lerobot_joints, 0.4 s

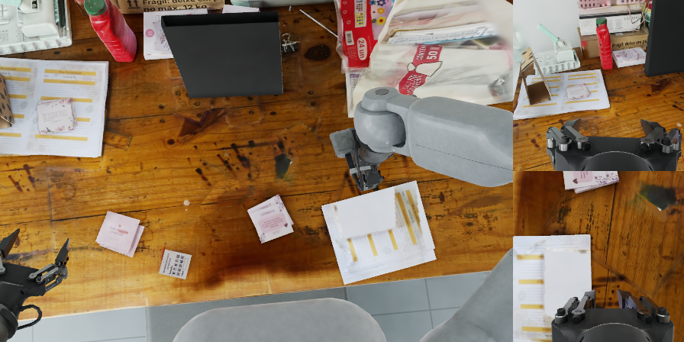R joints 35 40 -105 99 27 -30 -49, 381 -264 29, -11 -2 -99, 98 16 -11, 34. L joints 117 -68 -73 -137 -24 33 32, 297 330 202, 78 -23 -58, -28 -96 -1, 89. Camera 98 -23 1314, 24 -2 -97, -10 -100 0
{"right_j1.pos": 34.5, "right_j2.pos": 39.8, "right_j3.pos": -104.8, "right_j4.pos": 98.6, "right_j5.pos": 27.2, "right_j6.pos": -30.4, "right_j7.pos": -49.0, "right_grip.pos": 37, "left_j1.pos": 116.8, "left_j2.pos": -68.2, "left_j3.pos": -72.6, "left_j4.pos": -136.5, "left_j5.pos": -23.9, "left_j6.pos": 33.3, "left_j7.pos": 31.8, "left_grip.pos": 100}

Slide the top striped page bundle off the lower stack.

{"right_j1.pos": 35.7, "right_j2.pos": 41.6, "right_j3.pos": -108.0, "right_j4.pos": 98.1, "right_j5.pos": 30.0, "right_j6.pos": -29.3, "right_j7.pos": -46.4, "right_grip.pos": 37, "left_j1.pos": 116.8, "left_j2.pos": -68.2, "left_j3.pos": -72.6, "left_j4.pos": -136.5, "left_j5.pos": -23.9, "left_j6.pos": 33.3, "left_j7.pos": 31.8, "left_grip.pos": 100}
